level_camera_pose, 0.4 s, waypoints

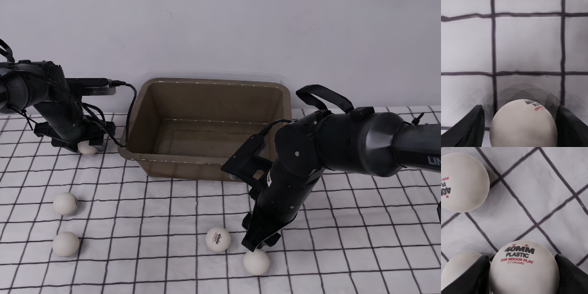R 56 502 299, -15 98 9, 58 2 82, 39. L -280 530 514, -1 95 31, 100 0 1, 46. Camera 549, -2 73 69, 100 2 0
R514626325485598509558502582039 L430632378499595531600500501046

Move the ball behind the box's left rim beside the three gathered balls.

R512632327484598510557501582052 L430632378500595531600500500038
